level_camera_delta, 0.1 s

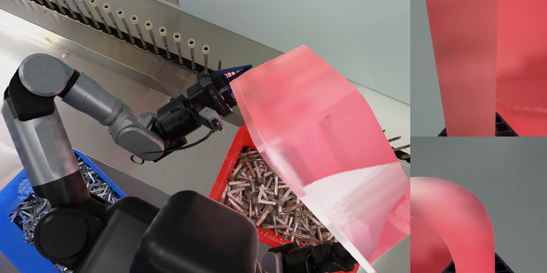R 423 794 -115, 67 -70 25, 73 56 -40, 23. L 101 625 278, 85 -32 42, 52 67 -53, 25. Camera 1217, 0 98 21, 100 0 0

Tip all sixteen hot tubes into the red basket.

R498501499500500500477 L499500502500499500475
